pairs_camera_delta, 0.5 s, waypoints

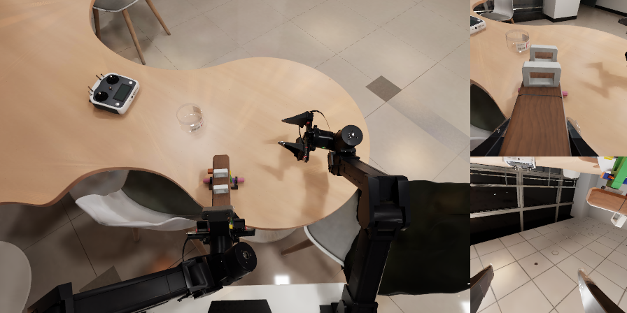R 155 -77 826, -98 -20 5, -20 86 -46, 83. L -38 150 734, -3 -64 77, 100 -5 0, 52. Camera 877, -1 -48 -88

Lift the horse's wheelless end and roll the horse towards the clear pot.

R: position x=+0 y=+0 z=+0 grip=+1 | L: position x=-6 y=-5 z=-4 rotation rx=+2.2 ry=-1.8 rz=-1.9 grip=-5
